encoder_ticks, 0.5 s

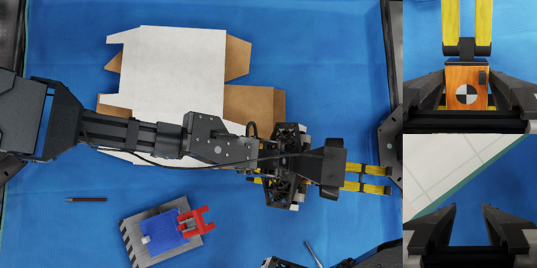R joints 38 7 22 11 35 -25, -290 -128 127, -35 28 -89, 57 82 3, 31. L joints -5 40 -22 3 31 2, -56 -188 109, -3 -65 -76, -99 13 -7, 48. Camera -129 24 789, 20 -2 -98, 1 -100 2
2483,2127,2299,2170,2450,1765,31,1992,2504,1794,2078,2405,2070,48

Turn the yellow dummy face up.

2481,2121,2299,2175,2453,1758,30,1954,2642,1552,2030,2717,2127,4
